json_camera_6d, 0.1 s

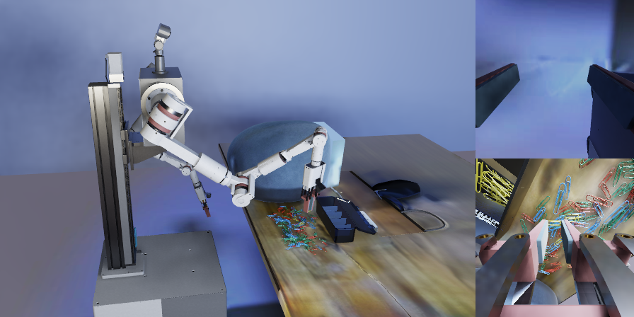R 276 191 1826, -8 90 43, -74 24 -63, 17. L -169 313 2667, 30 88 38, 18 34 -92, 78. Base. Camera 873, 0 -94 -34
{"right": {"position": [0.276, 0.191, 1.826], "rotation": [0.673, 0.366, -0.643, -0.736, 0.242, -0.632], "gripper": 0.017}, "left": {"position": [-0.169, 0.313, 2.667], "rotation": [0.937, -0.344, 0.058, 0.182, 0.337, -0.924], "gripper": 0.078}, "base": [0.000, 0.000, 0.000]}

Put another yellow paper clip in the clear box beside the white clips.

{"right": {"position": [0.303, 0.170, 1.827], "rotation": [0.595, 0.354, -0.721, -0.802, 0.207, -0.560], "gripper": 0.015}, "left": {"position": [-0.169, 0.313, 2.667], "rotation": [0.937, -0.345, 0.059, 0.182, 0.337, -0.924], "gripper": 0.078}, "base": [0.000, 0.000, 0.000]}
